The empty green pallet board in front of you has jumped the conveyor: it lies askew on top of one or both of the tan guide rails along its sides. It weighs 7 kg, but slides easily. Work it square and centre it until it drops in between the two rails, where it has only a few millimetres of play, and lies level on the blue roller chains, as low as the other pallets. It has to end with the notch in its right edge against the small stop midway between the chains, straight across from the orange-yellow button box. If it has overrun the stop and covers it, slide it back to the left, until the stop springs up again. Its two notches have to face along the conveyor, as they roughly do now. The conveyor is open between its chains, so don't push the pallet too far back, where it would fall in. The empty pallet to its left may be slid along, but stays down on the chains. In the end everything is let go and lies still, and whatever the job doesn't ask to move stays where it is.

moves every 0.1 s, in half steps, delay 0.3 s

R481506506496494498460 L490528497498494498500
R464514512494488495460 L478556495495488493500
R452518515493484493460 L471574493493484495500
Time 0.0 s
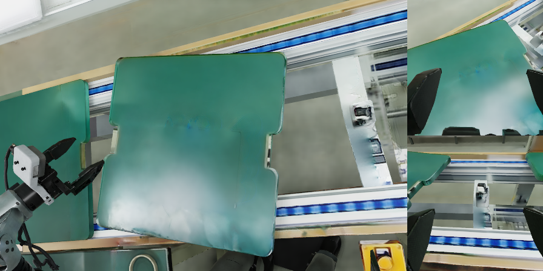C566 R518669221480526594598505519082e497678159 L389631264546557568584497446082e367621201

R450518516493482493460e502494480 L457570491492480499500
R448518516493480491464e506490479 L447558488496478500500
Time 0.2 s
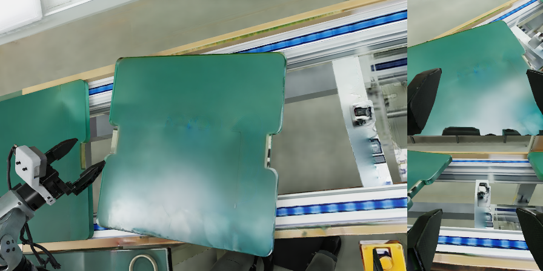C566 R517670221478527594598505521059e497678159 L388634264548555568584493447082e366625202

R442516517495478493481 L443550487498480498500
R460506514498486496500 L464520494504488498500
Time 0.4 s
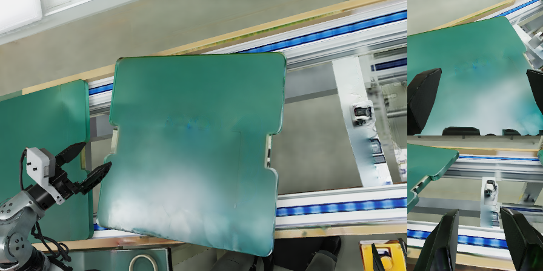C566 R513672222475530592597504525028e496678158 L386642264547557568586488451082e364634204

R462508512496486496500 L464516496504490498500
R460514512495486493500 L457530493502488498500
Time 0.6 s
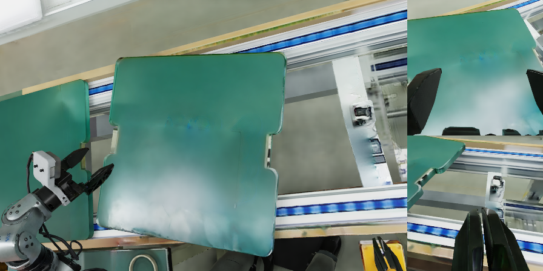C566 R509674224471533590595503530001e497677156 L381649262542559568589485458082e363640203

R452518515493484493500 L443548487496484496500
R469512510495490493500 L464522494502490498500e492508469
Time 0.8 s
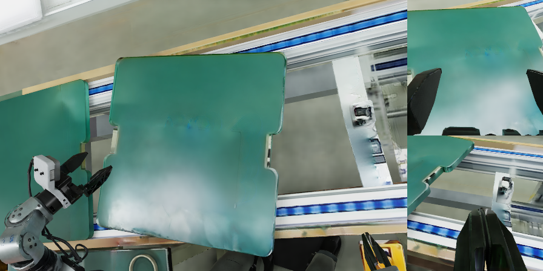C566 R505675225467534588594502535000e497677156 L378652261541559570591483461082e363643201

R467512510494488495500 L462520496502490498500e494502469
R462514512495486493500 L459528493501490494500
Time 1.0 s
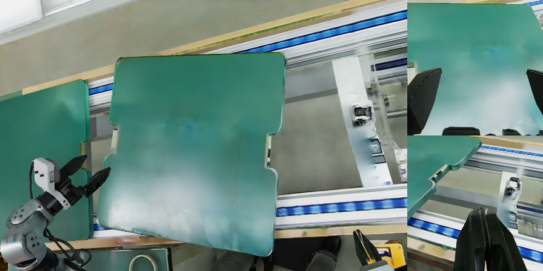C566 R501676226463536585592502539000e497677156 L374656260539560570592481466082e362646199

R452518515493482493500 L447538492501486492500
R469512510495488493500e512494503 L462526494500490496500
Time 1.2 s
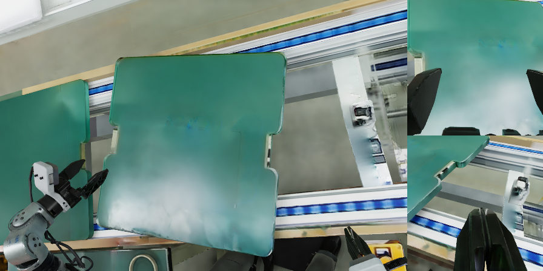C566 R498677227460539583590501543000e497677157 L370660259536561571593480470082e361647196

R469514510494488495500 L462528494500490498500
R460516512494486495500 L455536491498488498500
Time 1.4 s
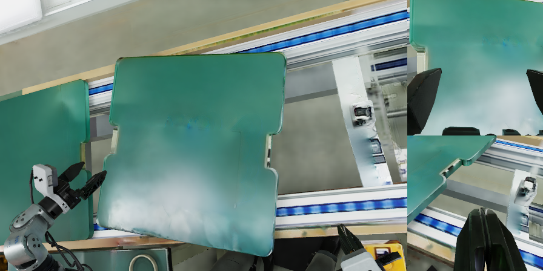C566 R495679228457541581588501547000e498677157 L366663258535560572594477474082e361648194

R450520514494482495500 L441550485494484495500
R469514508496490496500 L463532492496490498500
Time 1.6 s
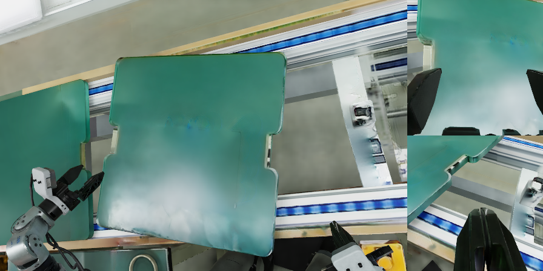C566 R493680229455544578587499550000e499677158 L362666258533559573594475478082e361649192

R471516509494490495500 L463536490496492498500
R464518512495488493500 L457546487494490495500
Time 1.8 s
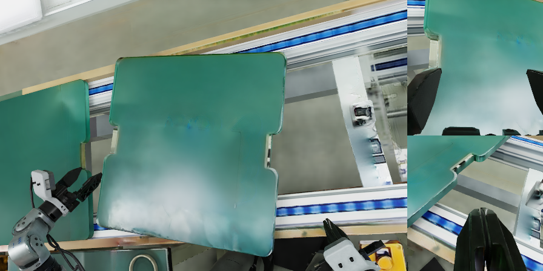C566 R489682230452545575584500554000e499676159 L358670256531560574595473482082e361650191

R456522515493484493500 L446556484493486493500
R473518509494490495500 L463538488494490497500
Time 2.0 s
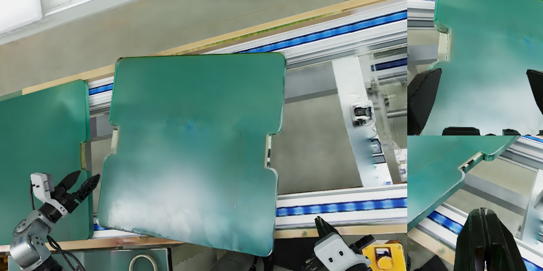C566 R486683230449547572582499557000e500676160 L354673256529560574595471486082e361651190

R469522510493488495500 L465542486494490497500
R460528514493484493500 L463550486494486495500
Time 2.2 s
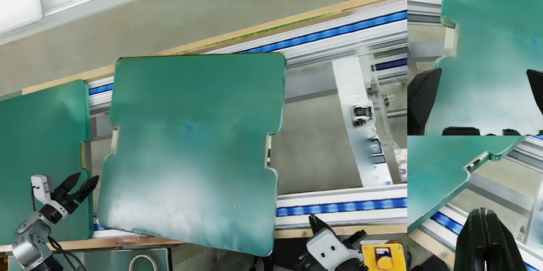C566 R482685231447549569579499561000e500676162 L350677255528560575594468490082e361652190

R460528514493484491500 L463550486494486495500
R460534512493484491500 L474548485493486493500
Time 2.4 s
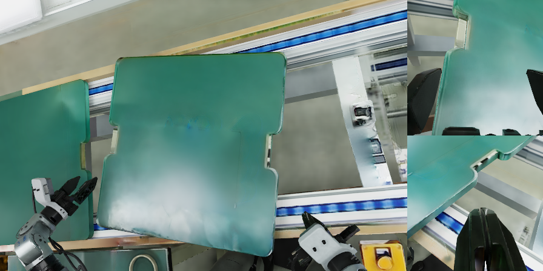C566 R479686232445551566577499564000e501676164 L347681253526561574594466495082e361652190

R462534514493484493500 L483544486493486493500
R464532514493484493500 L489542489493486495500
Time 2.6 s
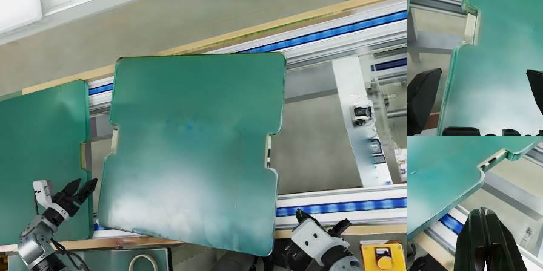C566 R475689233443554562573499568000e501676166 L344686252524562575593464500082e361653191

R477520509496490496500 L493526493494492499500
R483518506498492496500 L498514496494494499500
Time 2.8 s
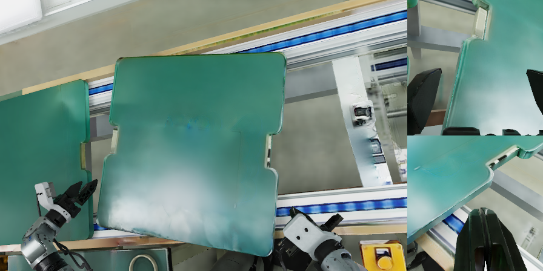C566 R472692234441556558570500572000e501676169 L341690251522562575592461505082e362654191

R487518507498492496500 L500510498494494499500
R489518509498492496500 L504508498496496498500
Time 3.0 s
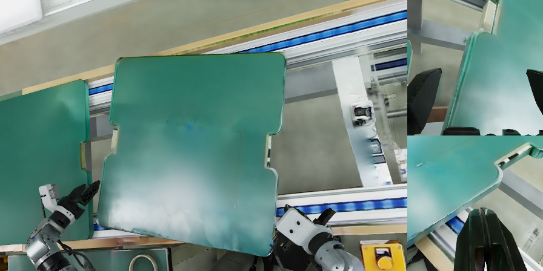C566 R469694235439559553566500575000e501676171 L341693250520563575591459510082e362656191

R491514507500494498500 L504504502498496498500
R493510507500494498500 L504504502
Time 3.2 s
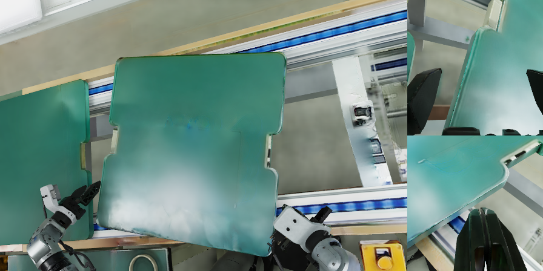C566 R468696235439560551564501576000e501676172 L340695249518565574590459514082e362656191

R493508507502494498500 L506502503500498498500
R493508507500494498500 L506502501498498500500
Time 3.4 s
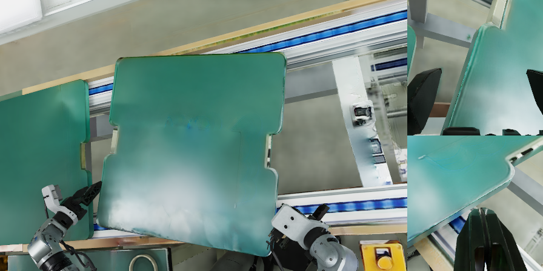C566 R467698235438562549563501578000e501676173 L340696249517566573589458516082e363657191

R493508507 L506502503498498500500
R495504507502496498500 L504500502
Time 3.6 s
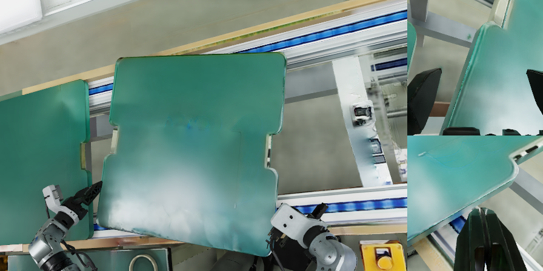C566 R466700235438562547561502579000e501676173 L340696249517566573589458518082e363657191

R497500508 L504498502
R499496508 L504496502
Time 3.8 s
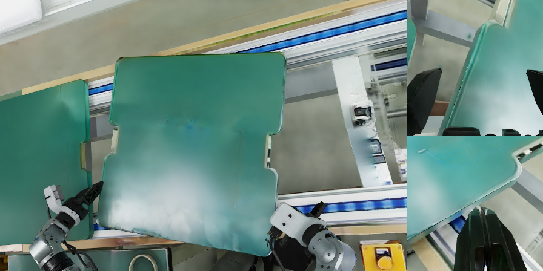C566 R466701235437563546560502580000e501676173 L341697249516566573588457519082e363658191

R499494506 L504496502
R499492506 L502496502
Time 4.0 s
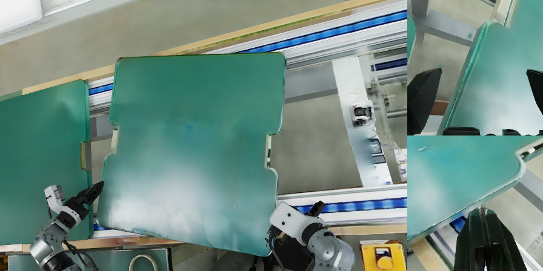C566 R465702235437563545559502581000e501677174 L341697249516567573588457520082e363658191

R499492506 L502496502
R499492506 L502496502
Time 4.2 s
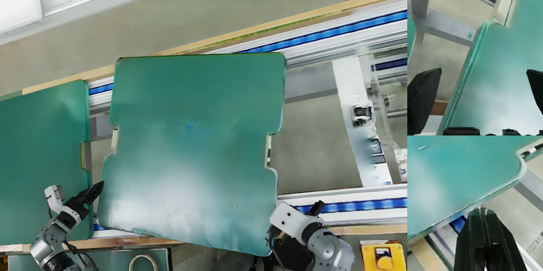C566 R465702235437563545559502581000e501677174 L341697249516567573588457520082e363658191

R500494504 L502496502
R500496502 L502496502
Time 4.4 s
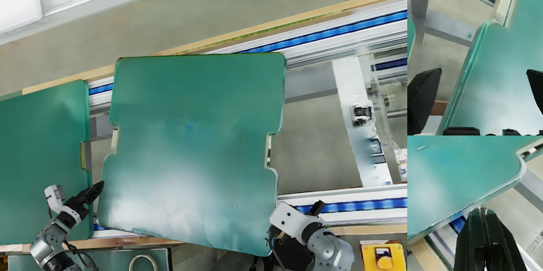C566 R465702236437563545559502581000e501677174 L341697249516567573588457520082e363658191

hold
hold
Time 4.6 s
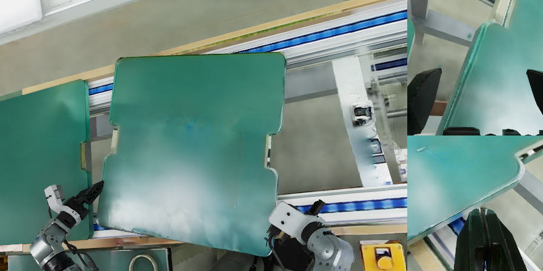C566 R465702236437563545559501581000e501677174 L341697249516566573588457519082e363658191

hold
hold
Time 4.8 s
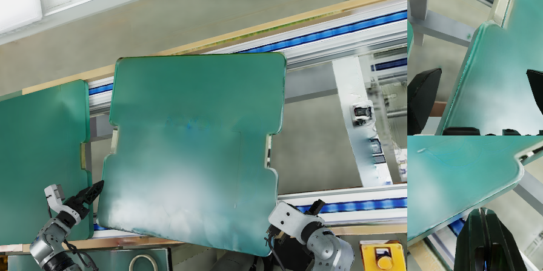C566 R465702236437563545559501581000e501676174 L341697249516566573588457519082e363658191

R498522502 L504522498
R494542501 L508542499
R486546500 L514554498
R480538498 L515552496
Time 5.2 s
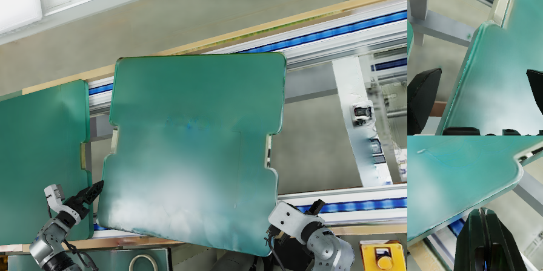C566 R465702236437563546559500581000e500677174 L341697249516566573588457519082e363658191

R466522500 L531532495
R454514501 L542512499
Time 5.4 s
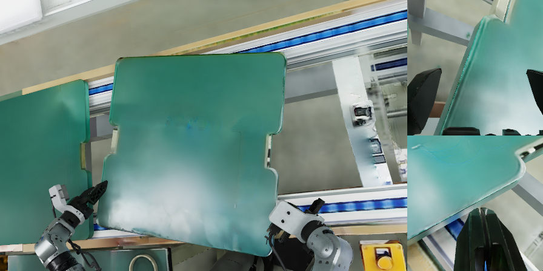C566 R465705237437562546559500581000e499677174 L343701249517566573588456519082e364660190

R466508500 L534498500
R472500495 L516492504
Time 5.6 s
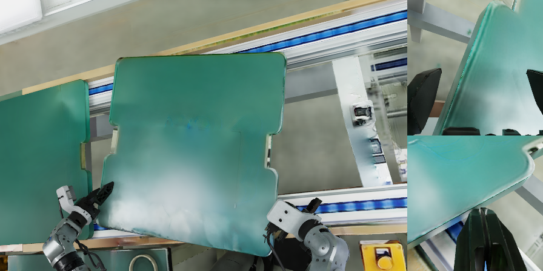C566 R463707237437562546559500581000e498678174 L344705248517567573588457519082e365663189

R479494494500492504500 L520494500503502492500
R483494494499492506500 L524496499505502493500
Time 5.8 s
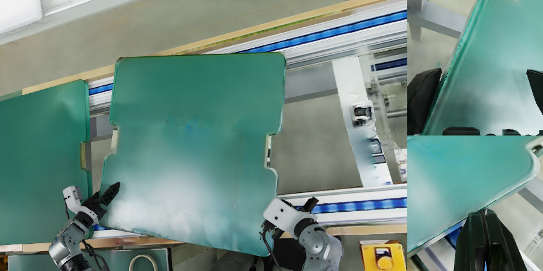C566 R462709238440564548562499579000e497679174 L347707248515567572589459520082e366666187

R493494495499490506500 L533494494505500493500
R498494496501490506500 L542494489503500492500
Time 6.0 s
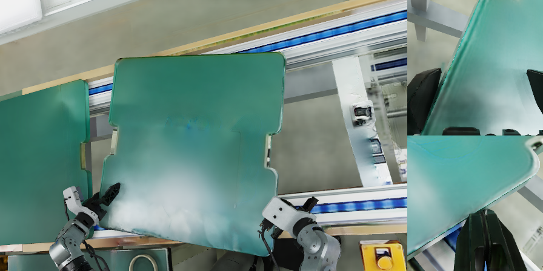C566 R462710238442565549563498578000e496679175 L347707248513568572590461521082e367666186

R506494497499490508500 L550494486503502490500
R510494499499492508500 L554496484503502490500
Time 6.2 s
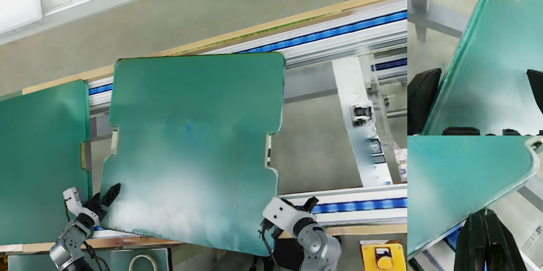C566 R463710238442565548562498578000e497679175 L347707247511568572590462522082e367667185

R512496501499492508500 L556498486503502490500
R513498506501492508500 L558500487503502490500
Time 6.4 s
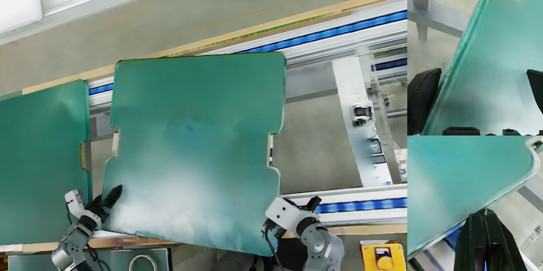C566 R465710239442566548562497579000e498678175 L349707245510568573589462523082e368669182

R515498508501490508500 L560502487503502490500
R517498510499492508500 L564502487503502490500
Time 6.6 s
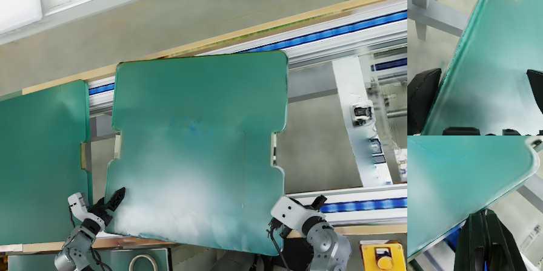C566 R467710239441566548562498579000e499678175 L352707244509568573589462524082e370671180

R517496514499492508500 L563498491503502490500
R512492519501492508500 L555494498505502494500
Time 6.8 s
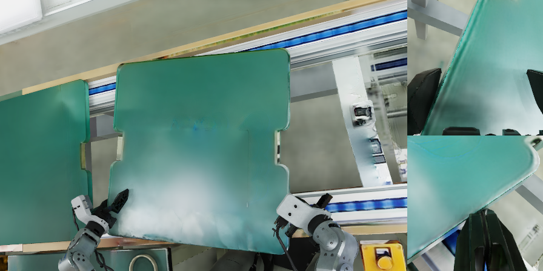C566 R470710240441565548561497579000e500677175 L355707242508568573589462526082e373673178

R514492522501492508500 L558494501503504492500
R514494522501492508500 L560494503503504492500
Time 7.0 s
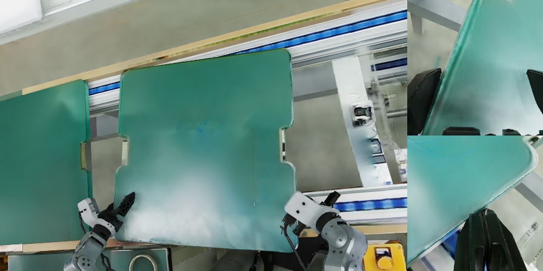C566 R474711241441566547561498579000e501676176 L359708240508568573588461527082e375675176

R516494522501492508500 L562494503503504492500e523514489
R516496522501492508500 L562494505505504493500e522510486
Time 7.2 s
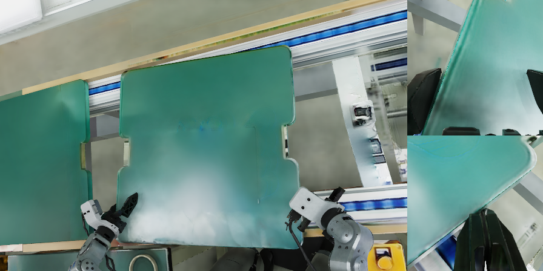C566 R477711243441566546560498580000e502675178 L362708240506568573588461528082e378677175

R514496522499492508500 L562494507507506491500
R508496517499492508500 L555494508505504491500
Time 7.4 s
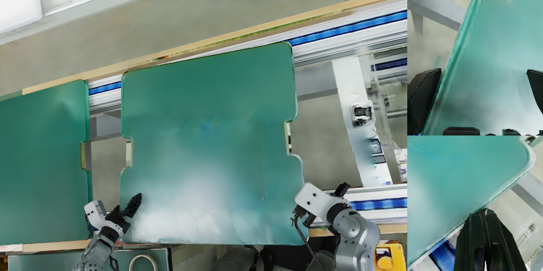C566 R479710246440565546560498580000e503674181 L364708239505568573587462530082e380678175

R505498511499494506500 L551496508505506491500
R498498504499494506500 L543496507505508491500e507502493
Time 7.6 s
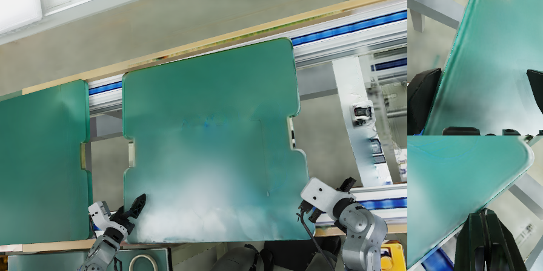C566 R482710248440565546559498580000e503673183 L368708239505568573587462531082e382679173

R496496504499494506500 L541496507505508491500e501498488
R496496504499494506500 L541494509505506491500
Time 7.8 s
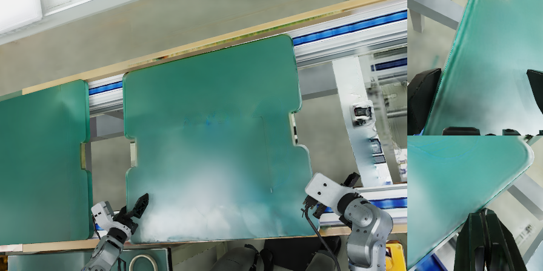C566 R484710250439565546559498581000e503672186 L370707239503568573587462532082e383680173

R497496506499494506500 L541496507503506490500
R499496508499496506500 L543496507505508491500
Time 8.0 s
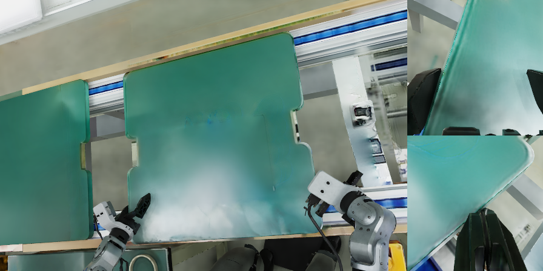C566 R485710251439565546559498581000e503671187 L371707239503568573587462531082e384680172

R499496508499496506500 L543496509505508491500
R495496506499496506500 L539496509505506491500
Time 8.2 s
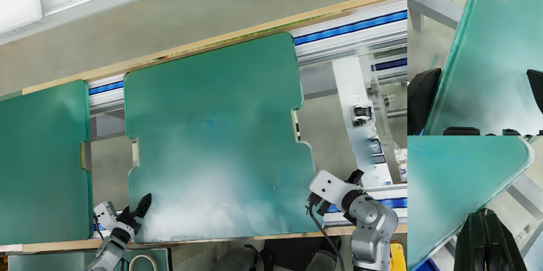C566 R486711252439565545558498581000e503671188 L372707239503568573587462532082e384680171

R492496503499494506500 L535496508503506490500e501498494
R488496499499494506500 L532496506503508490500e497496494
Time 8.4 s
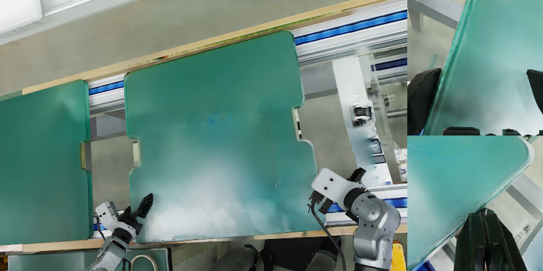C566 R487711252439565545558498581000e503670189 L373707239503568573587462532082e385680171

R486496498499494506500 L531494508505508491500
R484496498499494506500 L527496507505506491500
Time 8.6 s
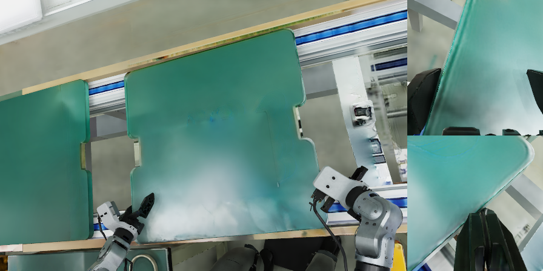C566 R488711253439565545558499581000e503669190 L374707239502568573587462533082e385680171

R484496496499494506500 L527496507505506491500
R484496496500496504500 L527496507505508491500
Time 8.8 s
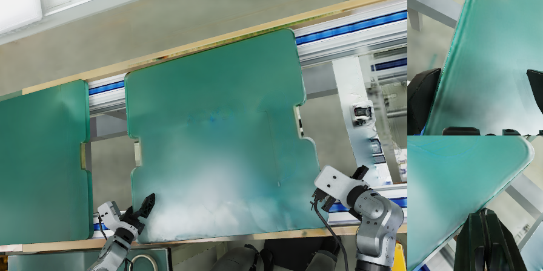C566 R488711253439565545558499581000e503669190 L374707239503568573587462532082e384680171

R486496498500496504500 L525496507505508493500
R486496498500496504500 L525496507505508493500
